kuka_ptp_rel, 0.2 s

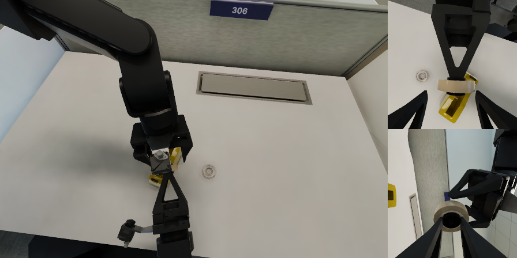R joints -28 12 50 -81 56 -7 -29, 432 113 190, 26 95 16, -2 -16 99, 23. L joints 90 -39 -109 80 64 -56 -28, 445 146 204, -8 -45 -89, -98 20 -1, 63. Camera 452 38 549, 20 40 -89, 91 -41 2

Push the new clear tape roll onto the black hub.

R: PTP_REL {A1 -1.01, A2 1.15, A3 0.50, A4 -2.58, A5 0.03, A6 4.68, A7 1.68}
R: GRIP(17.8)
L: PTP_REL {A1 2.95, A2 2.34, A3 -3.39, A4 1.99, A5 3.44, A6 3.33, A7 -7.59}
L: GRIP(64.0)
